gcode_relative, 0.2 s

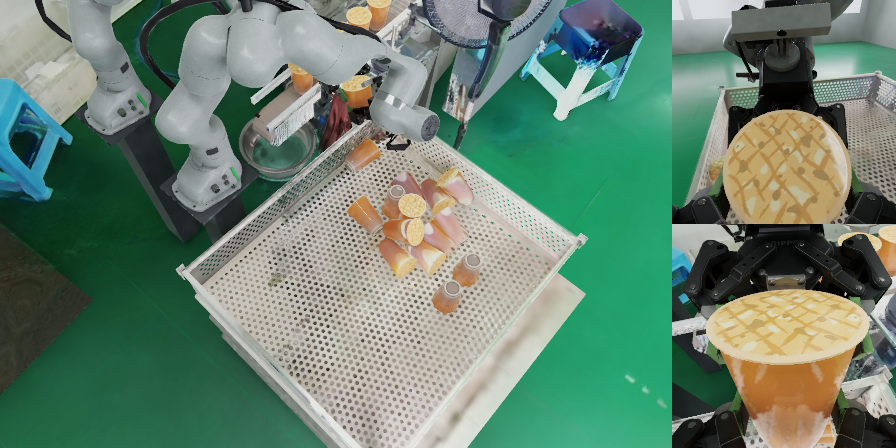R 399 -455 155, 20 82 -54, 97 -25 -1, 68. L 402 -450 202, -24 -96 -17, -97 24 1, 88. Camera -459 -1096 1399, 36 30 -88, 65 -76 0

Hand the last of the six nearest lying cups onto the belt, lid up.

T1 G91 G1 X0.0 Y0.0 Z0.0 A0.0 B0.0 C0.0 S27.5
T2 G91 G1 X-0.4 Y-0.3 Z0.2
